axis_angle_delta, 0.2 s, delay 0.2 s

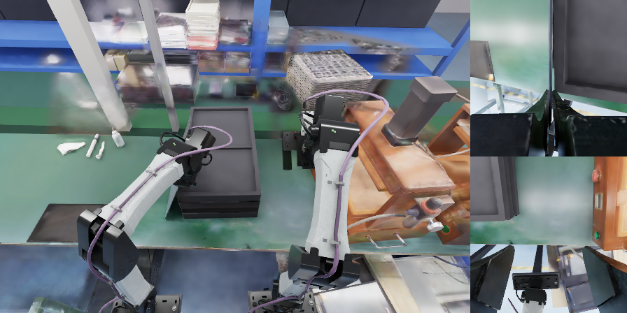R 292 -268 335, 56 -4 -83, -4 -100 2, 87. L 328 114 216, 49 31 -81, -3 -93 -38, 3. Camera -126 -49 865, 66 -3 -75, -4 -100 1

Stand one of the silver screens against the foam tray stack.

right position: 0.0 0.0 0.0
left position: 0.0 -0.3 -0.8; rotation: -0.39 0.28 0.88 1.3; gripper: 2.7
